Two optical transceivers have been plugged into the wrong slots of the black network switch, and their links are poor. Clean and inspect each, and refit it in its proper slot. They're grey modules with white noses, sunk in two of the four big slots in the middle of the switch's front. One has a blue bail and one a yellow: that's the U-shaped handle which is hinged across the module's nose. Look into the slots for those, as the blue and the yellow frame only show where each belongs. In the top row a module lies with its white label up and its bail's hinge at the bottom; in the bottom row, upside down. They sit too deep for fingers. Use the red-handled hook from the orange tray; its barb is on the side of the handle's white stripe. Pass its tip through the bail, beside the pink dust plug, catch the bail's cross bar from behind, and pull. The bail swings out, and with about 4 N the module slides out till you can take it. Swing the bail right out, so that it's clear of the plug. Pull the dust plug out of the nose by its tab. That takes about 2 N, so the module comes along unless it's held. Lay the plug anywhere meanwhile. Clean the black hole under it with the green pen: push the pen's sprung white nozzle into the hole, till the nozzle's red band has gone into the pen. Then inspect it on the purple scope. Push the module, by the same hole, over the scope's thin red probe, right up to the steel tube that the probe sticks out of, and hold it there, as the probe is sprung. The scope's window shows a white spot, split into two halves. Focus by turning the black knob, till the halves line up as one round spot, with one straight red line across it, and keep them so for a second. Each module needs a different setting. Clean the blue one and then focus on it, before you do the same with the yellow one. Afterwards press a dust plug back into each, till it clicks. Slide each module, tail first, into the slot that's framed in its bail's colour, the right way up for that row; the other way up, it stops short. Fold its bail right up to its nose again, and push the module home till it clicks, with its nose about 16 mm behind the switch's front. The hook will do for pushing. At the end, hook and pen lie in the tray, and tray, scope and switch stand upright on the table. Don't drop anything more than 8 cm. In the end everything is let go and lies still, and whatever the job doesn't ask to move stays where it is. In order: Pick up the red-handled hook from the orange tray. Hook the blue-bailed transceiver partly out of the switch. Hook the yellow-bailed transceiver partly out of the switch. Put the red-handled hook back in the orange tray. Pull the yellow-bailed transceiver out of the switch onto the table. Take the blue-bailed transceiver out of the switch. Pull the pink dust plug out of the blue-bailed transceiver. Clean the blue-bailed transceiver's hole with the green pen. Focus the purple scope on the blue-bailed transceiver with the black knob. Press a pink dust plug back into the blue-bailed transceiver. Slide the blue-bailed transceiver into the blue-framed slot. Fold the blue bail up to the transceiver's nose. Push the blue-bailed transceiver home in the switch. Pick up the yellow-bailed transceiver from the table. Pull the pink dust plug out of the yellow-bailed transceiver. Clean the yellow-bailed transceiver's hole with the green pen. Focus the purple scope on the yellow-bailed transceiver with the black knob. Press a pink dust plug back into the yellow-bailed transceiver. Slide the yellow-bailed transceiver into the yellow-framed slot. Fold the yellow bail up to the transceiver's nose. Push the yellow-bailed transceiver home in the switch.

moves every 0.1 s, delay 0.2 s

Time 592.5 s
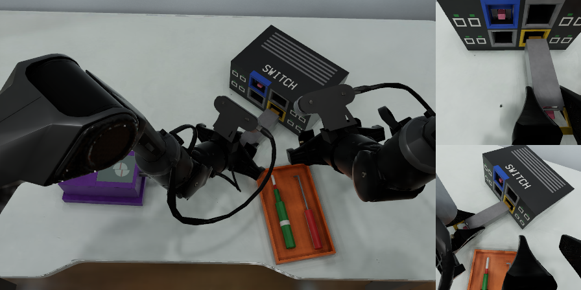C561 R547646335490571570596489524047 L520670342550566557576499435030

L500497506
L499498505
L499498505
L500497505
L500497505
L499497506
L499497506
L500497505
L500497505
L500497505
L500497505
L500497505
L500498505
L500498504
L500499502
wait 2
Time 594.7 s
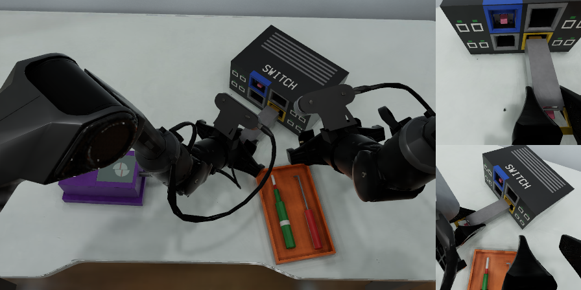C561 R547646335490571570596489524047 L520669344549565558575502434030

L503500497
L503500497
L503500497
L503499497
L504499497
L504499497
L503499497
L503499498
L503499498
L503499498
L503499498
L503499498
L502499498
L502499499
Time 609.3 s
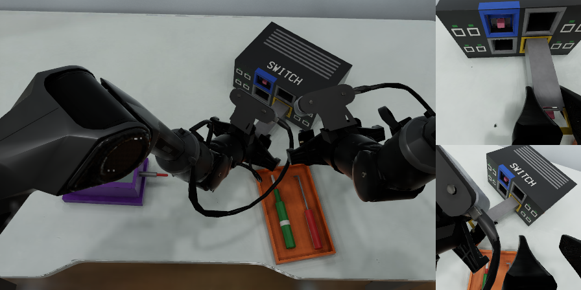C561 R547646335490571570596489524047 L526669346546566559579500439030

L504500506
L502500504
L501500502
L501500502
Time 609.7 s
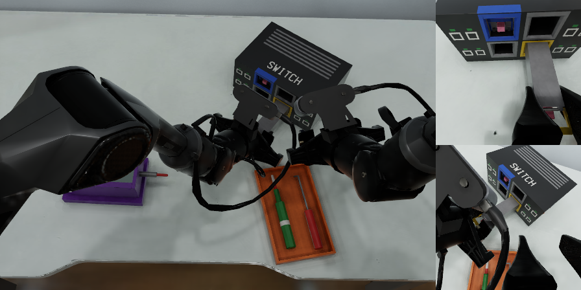C561 R547646335490571570596489524047 L527669348546566559579500438030

hold
hold
hold
hold
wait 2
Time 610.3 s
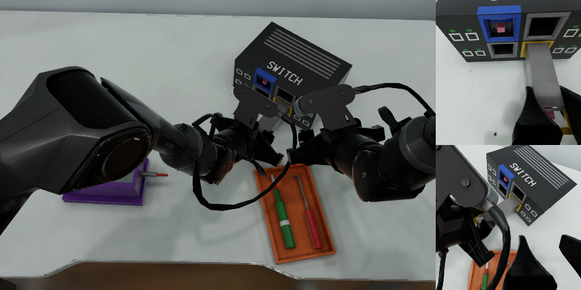C561 R547646335490571570596489524047 L527670348546566559579500438030

hold
hold
hold
hold
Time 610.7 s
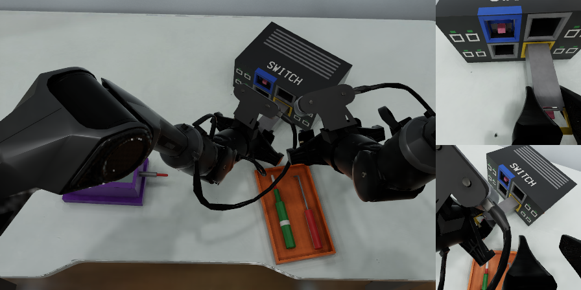C561 R547646335490571570596489524047 L527670349546566560579501439030

hold
hold
L504500505
L507499511
L511499516
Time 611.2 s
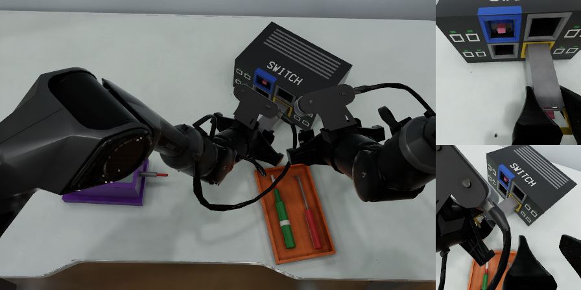C561 R547646335490571570596489524047 L527670349546565560579501439030

L512499518
L507499513
L506499512
L506499511
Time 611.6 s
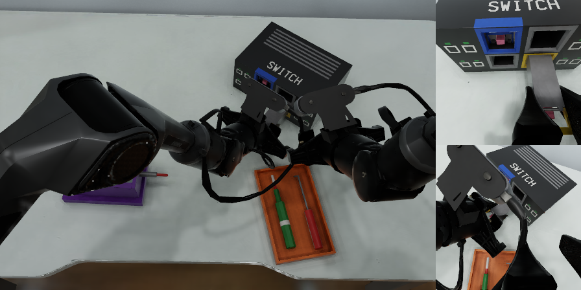C561 R547646335490571570596489524047 L531670354546565561579500439030

L506499512
L504499508
L503499507
L503499507
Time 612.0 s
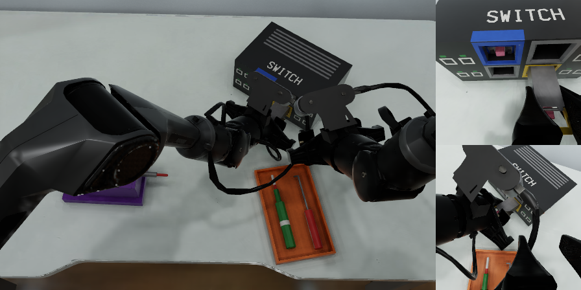C561 R547646335490571570596489524047 L534670356546565561579501439030

L504499509
L504499509
L503499508
L502499506
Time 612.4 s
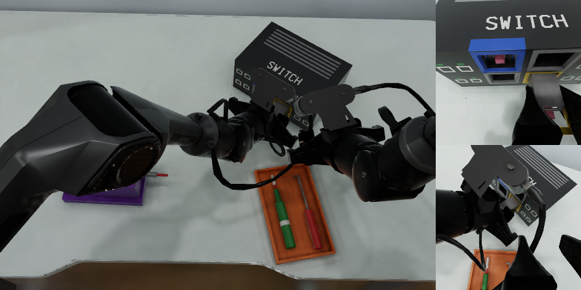C561 R547646335490571570596489524047 L535670358546565561579501439030

L500499504
L499499502
L499499502
L499499502
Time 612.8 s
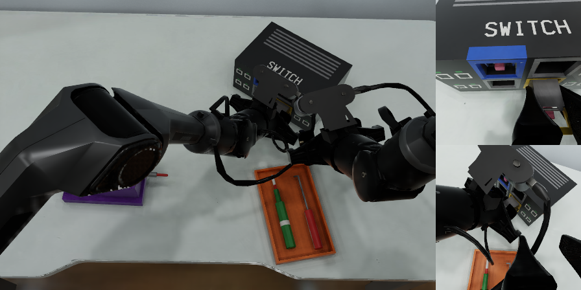C561 R547646335490571570596489524047 L536670359546565561579501439030

L499499502
L499499502
L499499502
L499499502
L499499502
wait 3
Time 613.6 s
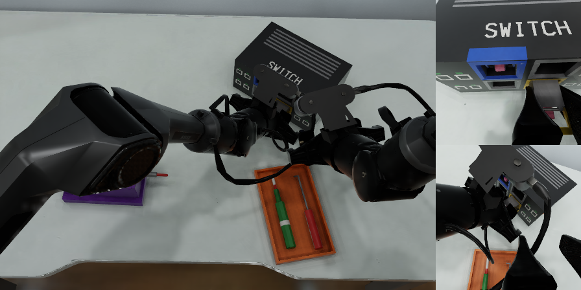C561 R547646335490571570596489524047 L536670360546565560579501439030

hold
R514507504501501495500 L499500501500500501517
R527514507501502489500 L499500500500500500517
R528514508501501488500 L499500500500500500515
R534516508501501486500
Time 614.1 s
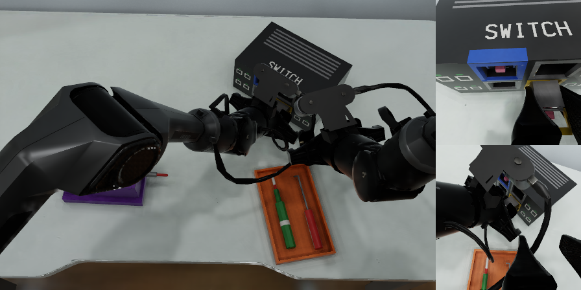C561 R549647335493572570596486524047 L536670360546565560579501438044

R537517509502501484500
R529513508502501487500
R517507506502501492500 L494496491500500499500
R507502506502501497500 L490492483502500498500
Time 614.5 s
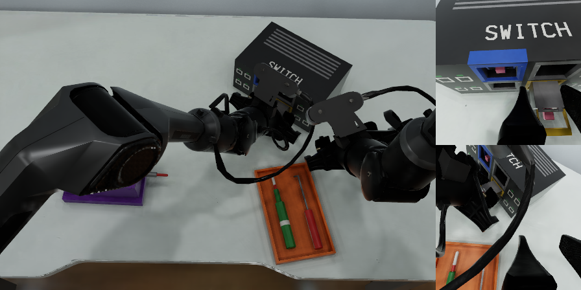C561 R559653335504572569592471525047 L536669360546565560579501438045

R503500506 L486490476502499497500
R503500505 L484492471503500497500
R503500505 L486493468502500497500
R502500506 L487493468502501497500
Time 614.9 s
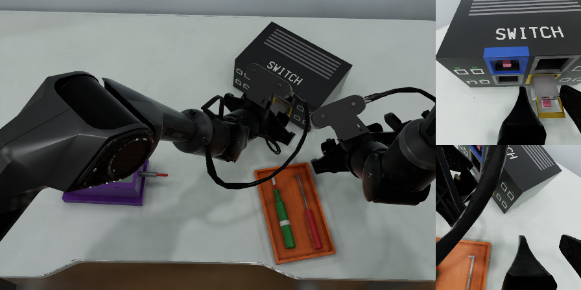C561 R560653335506572569592469525047 L531665356547562563580501440045

R502500505 L493496476
R502500505 L498500485
R502500505 L501503490499501500460
R502500505 L502504491499501500460
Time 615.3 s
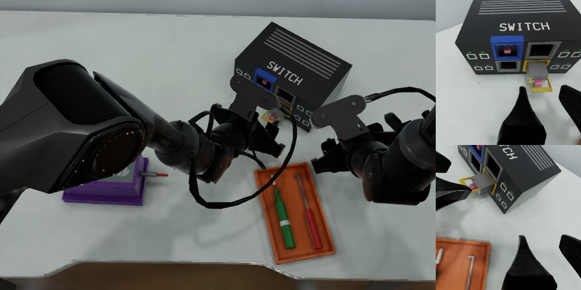C561 R560653336506572569592469524047 L527662351548558565580501440045

R502500505 L502505491499501501469
R502500504 L501505490499501501489
R502500503 L501506490
R501500502 L501506491
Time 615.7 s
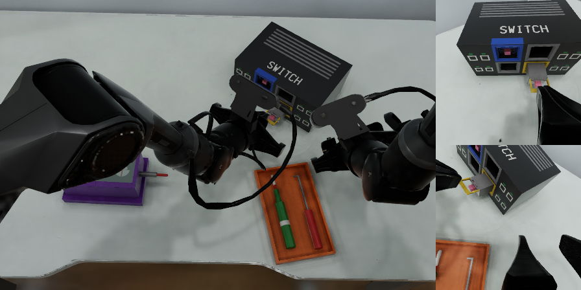C561 R561653336506571570592469524047 L527661351549558566580500440000

L501506491
L503507497
L506509502
L507514502
L504523499497501502500
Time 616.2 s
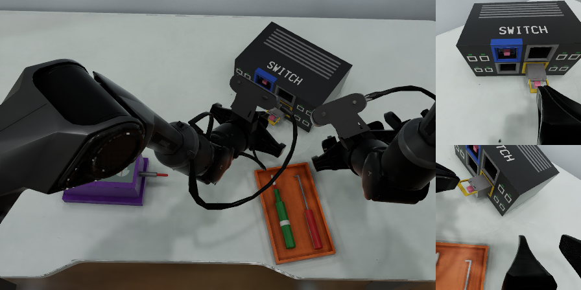C561 R561653337506571570592469523047 L529660352549556566580500440000

L499531495496501503500
L497534493496501503500
L496532493496501503500
L497529493497501503500
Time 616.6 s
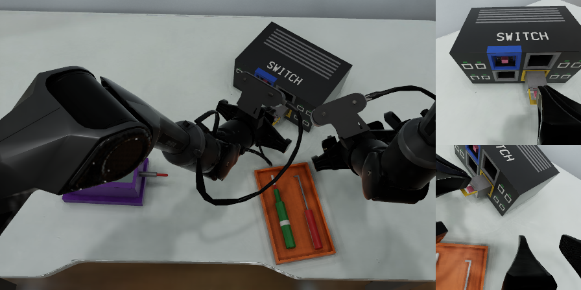C561 R561653337507571570592469523047 L530664353550556566580500440000

L498524494497500502500
L499522495497500502500
L498518494497500502500
L497517493497500502500
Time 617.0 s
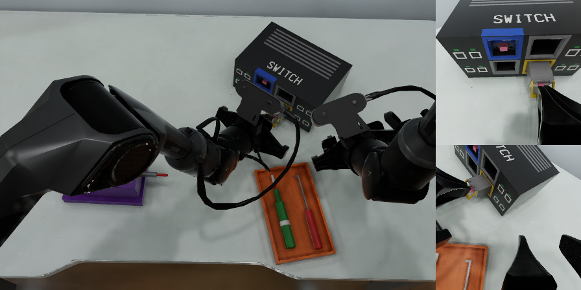C561 R561653337507571570592469523047 L531668354550556566580500440000

L497518494497500503500
L499519497497500503500
L499520497497500503500
L499519497496500503500
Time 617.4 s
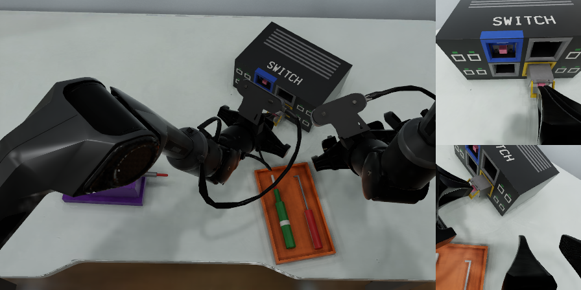C561 R561653337507571570592469523047 L532668355550555567580500440000

L498519497495500503500
L498519496495500503500
L496519495495500504500
L495519493496500504500
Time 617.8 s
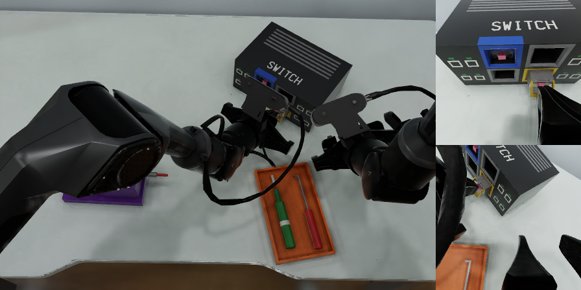C561 R561653337507571570592469523047 L533668356551555567580500440000

L494520492496500504500
L494520491496500503500
L494519491496500503500
L494519491496500503500
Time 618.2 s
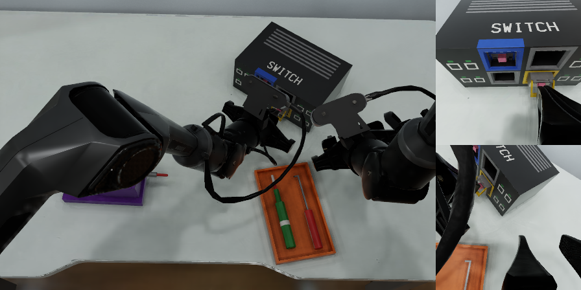C561 R561653337507571570592469523047 L534668357550555567580500440000

L494520491496500503500
L494519491496500503500
L494519491496500503500
L494519491496500504500
L494519491496500504500
L494520491496500503500
L494519491496500503500
L500500500500500500500
hold
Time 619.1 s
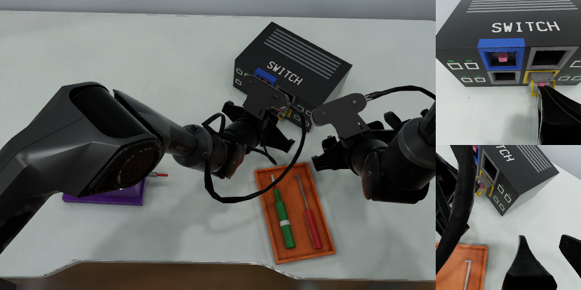C561 R561653337507571570592469523047 L533668357550555567580500440000

L499502499
L499503499
L499503499
L499503499
L499503499
L499503499
L499503498
L499503498
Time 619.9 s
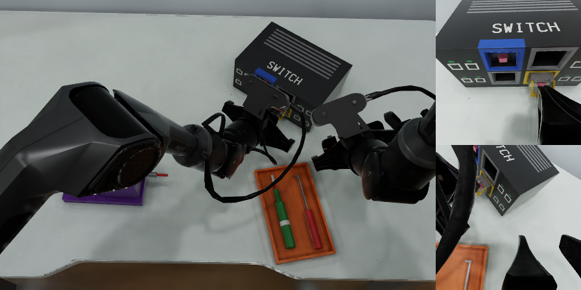C561 R561653337507571570592469523047 L533668357550555567580500440000

L499503499
L499503498
L499503498
L498503494497500501500
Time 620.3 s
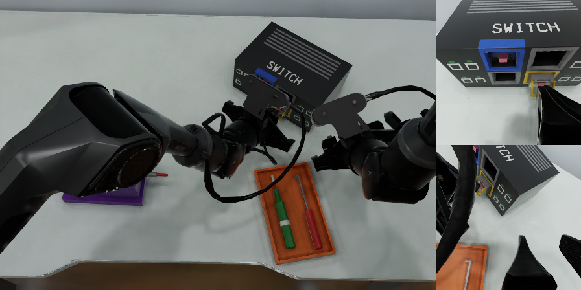C561 R561653337507571570592469523047 L533668357550555567580500440000

L496502490496501502500
L496503490496501502500
L496508490496501503500
L497512489495501503500
L496514489495501503500
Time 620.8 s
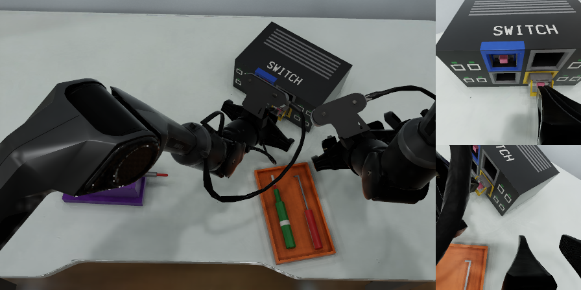C561 R561653337507571570592469523047 L533667357550555567580500440000

L497516490496501503500
L498517491496501502500
L498518492497501502500
L498517492497500502500
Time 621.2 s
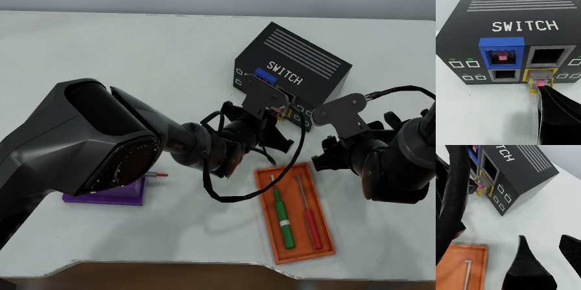C561 R561653337507571570592469523047 L533668356550557566580500440000

L498514492497500502500
L499511493
L499510493
L499510493
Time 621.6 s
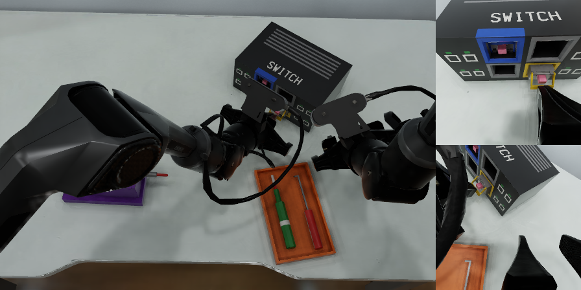C561 R561653337507571570592469523047 L532670356549558565580500440000

L499510493
L499510493
L499510493
L499509493
L500507494
L501505496
L501503496
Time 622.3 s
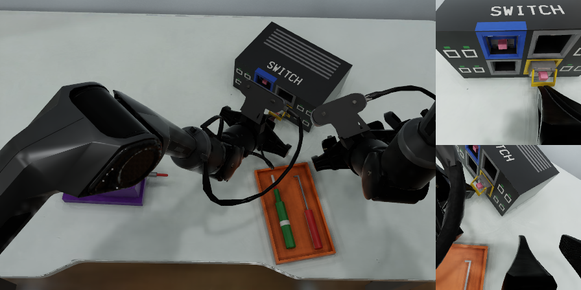C561 R561653337507571570592469523047 L532671355549559565580500440000

L501503496
L501502496
L501502497
L501502497
L501502497
L501502497
L501502497
L501502497
L501502497
L501501498
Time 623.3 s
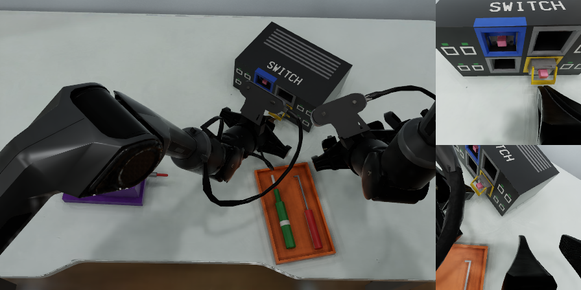C561 R561653337507571570592469523047 L532672355549559564580500440000

hold
hold
hold
hold
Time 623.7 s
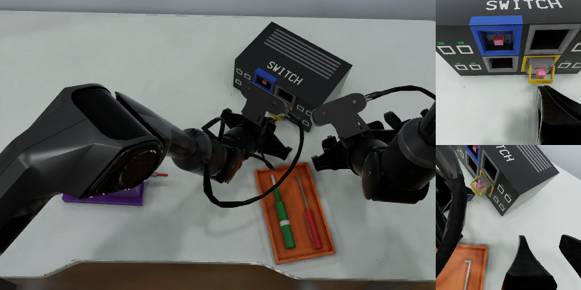C561 R561653337507571570592469523047 L532672354549560564580500439000

L500500504
L501500507501500500500
L502502508
L501503509
L501503509
L501503510
L502501512
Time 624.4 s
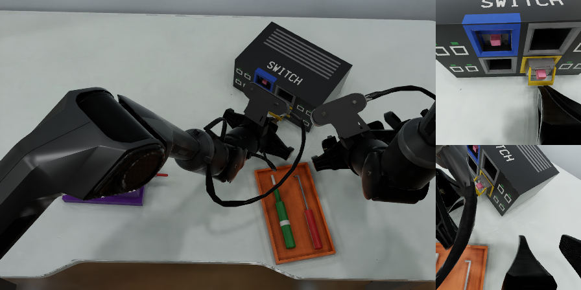C561 R561653337507571570592469523047 L534673355549559564579500439000

L502499513
L500498511
L499497509
L498496508
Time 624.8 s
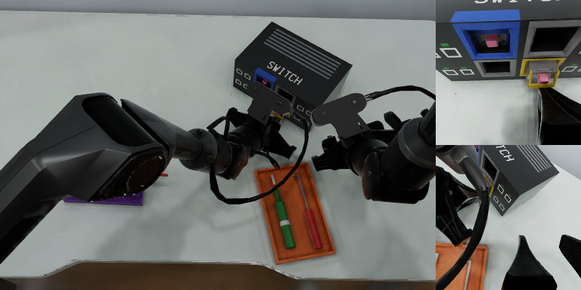C561 R561653337507571570592469523047 L535675357549560563579500439000

L497496507
L497496507
L497496507
L497496507
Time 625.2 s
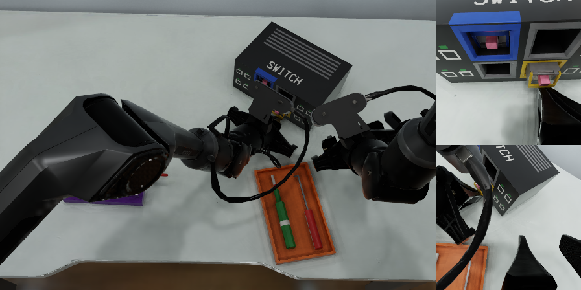C561 R561653337507571570592469523047 L535675357549560563579500439000

L497496507
L497496507
L498496506
L499497504
L500497503
L501497503
L501497503
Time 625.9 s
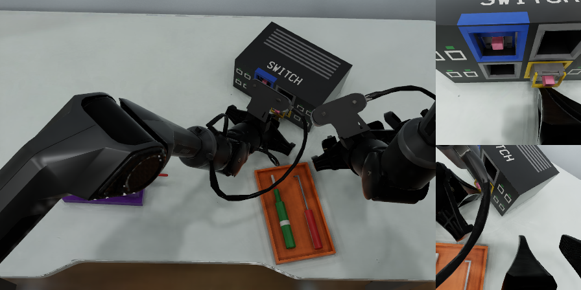C561 R561653337507571570592469523047 L534675358549560564579500439000

L500497503
L500496502
L500497502
L501497502
L500497502
L500497502
L501497502
L499496497501500499500
L497496493
L497496493
L499490494
L501485495
L502482496
L504479497
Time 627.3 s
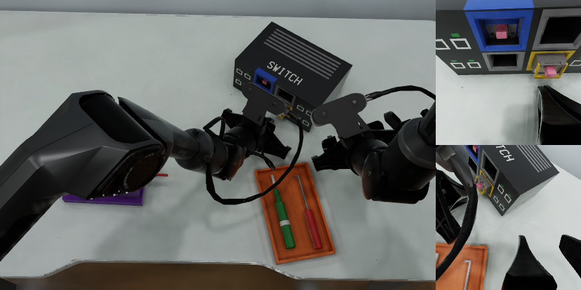C561 R561653337507571570592469523047 L532674356547561564580501440000

L505483498
L505488498
L505493497
L504495496
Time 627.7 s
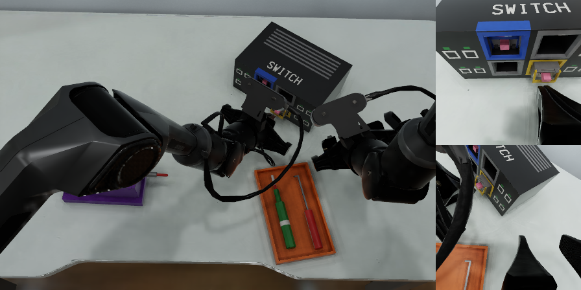C561 R561653337507571570592469523047 L532671356548560564580500440000

L504495496
L504495496
L504494497
L505494497
L505494498
L504494498
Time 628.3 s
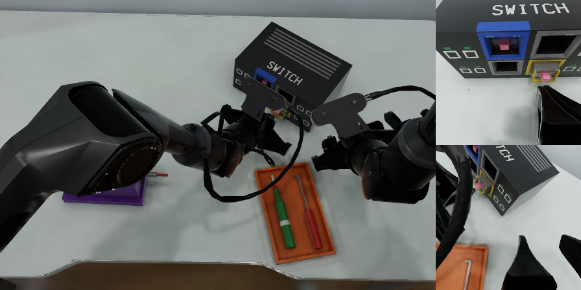C561 R561653337507571570592469523047 L532671356548560564580501440000

L504495498
L504495498
L504495499
L504495499
L504495498
L504495498
L504495499
L504495499
L504495498
L504495498
L504495499
L504495499
L504495499
L504495499
L504495499
L503496499
L502497499
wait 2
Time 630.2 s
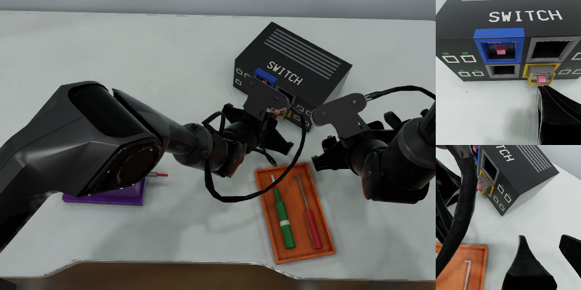C561 R561653337507571570592469523047 L533670356549559564579500439000

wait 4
L503501506
L506502512
L509502516
L507507515
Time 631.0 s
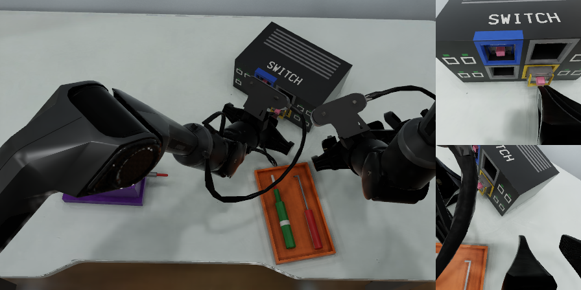C561 R561653337507571570592469523047 L534668357550557565579500439000

L504508514498500502500
L501508512497499502500
L499506510498499502500
L497504508
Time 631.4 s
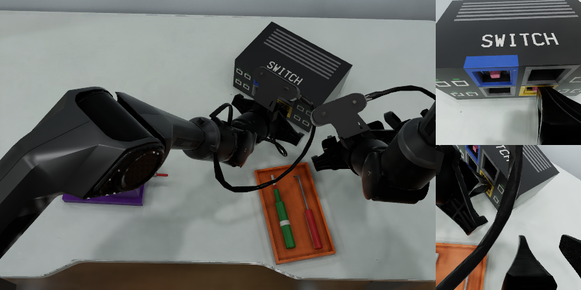C561 R561653337507571570592469523047 L538668360551558564579500438000

L496503507
L496503507
L496503507
L496503507
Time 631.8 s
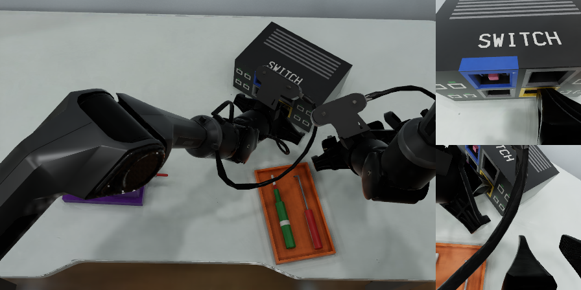C561 R561653337507571570592469523047 L538669360550559564578500438000

L494504503
L492505498
L488506493
L485507489
L488505488
L493501493
L495499494
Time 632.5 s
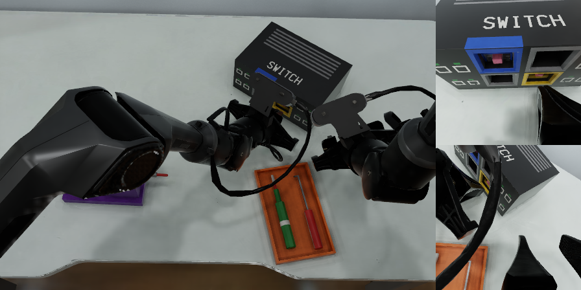C561 R561653337507571570592469523047 L534671357549560564579501439000

L496499494
L495500493
L495501493
L495501493
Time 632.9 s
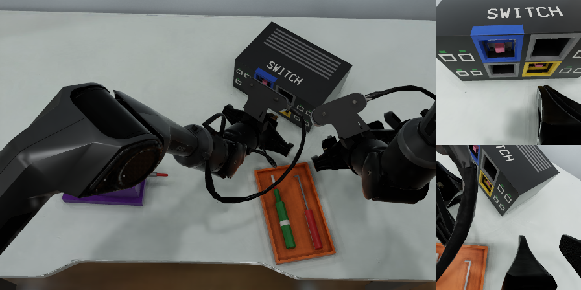C561 R561653337507571570592469523047 L533671355549559564579501439000

L495501494
L497500496
hold
hold
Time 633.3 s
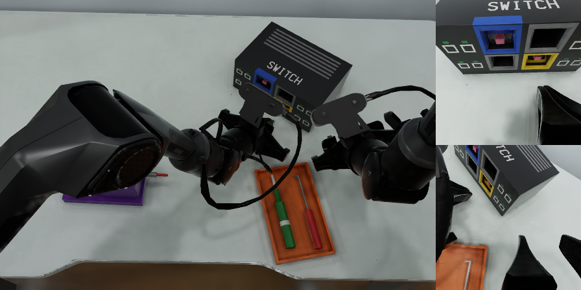C561 R561653337507571570592469523047 L531671353549559564579501439000

hold
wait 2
L496493496500500499526
L493485491500501499526
L490478487500500499540
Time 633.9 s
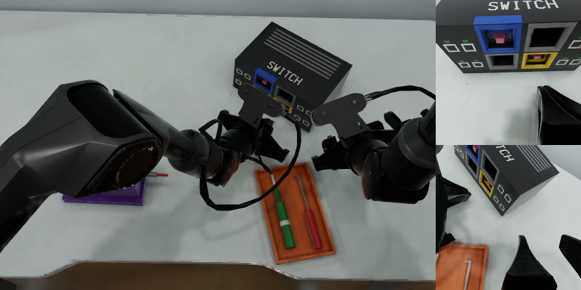C561 R561653337507571570592469523047 L530671352549559564579500439008

L490474486500500500527
L490474486500500500515
L489476487
L492486492
